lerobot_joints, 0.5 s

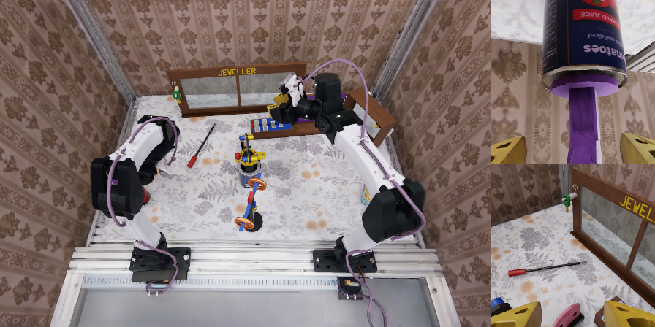R joints 16 88 82 -18 -38 -15, 399 -74 329, 50 80 -34, 85 -53 0, 36. L joints -9 99 77 -90 -42 58, 249 391 158, -22 69 -69, -95 -30 0, 54. Camera -172 -22 947, 50 4 -86, 2 -100 -4
{"right_j1.pos": 16.1, "right_j2.pos": 87.8, "right_j3.pos": 81.7, "right_j4.pos": -18.3, "right_j5.pos": -37.6, "right_j6.pos": -15.4, "right_grip.pos": 39, "left_j1.pos": -9.3, "left_j2.pos": 99.4, "left_j3.pos": 76.9, "left_j4.pos": -89.8, "left_j5.pos": -41.7, "left_j6.pos": 57.7, "left_grip.pos": 58}

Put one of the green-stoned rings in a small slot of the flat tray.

{"right_j1.pos": 16.1, "right_j2.pos": 87.8, "right_j3.pos": 81.7, "right_j4.pos": -18.3, "right_j5.pos": -37.6, "right_j6.pos": -15.5, "right_grip.pos": 40, "left_j1.pos": -6.7, "left_j2.pos": 99.6, "left_j3.pos": 73.0, "left_j4.pos": -88.5, "left_j5.pos": -46.0, "left_j6.pos": 56.9, "left_grip.pos": 58}
